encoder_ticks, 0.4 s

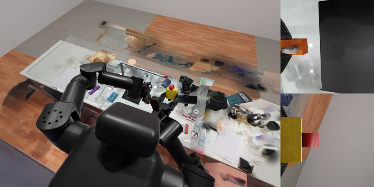R joints -12 -25 46 -144 -29 64 -71, 450 -95 241, 97 -15 -17, -7 -90 43, 67. L joints -79 31 -97 -104 -143 -63 26, 455 54 19, 16 -22 -96, 99 1 16, 26. Camera 22 -66 894, 46 21 -86, 41 -91 0
1912,1758,2566,413,1720,2771,1244,67,1149,2398,947,866,418,1335,2345,26

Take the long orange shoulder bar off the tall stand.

1885,1589,2663,430,1865,2503,1320,25,1138,2431,972,788,434,1292,2301,0
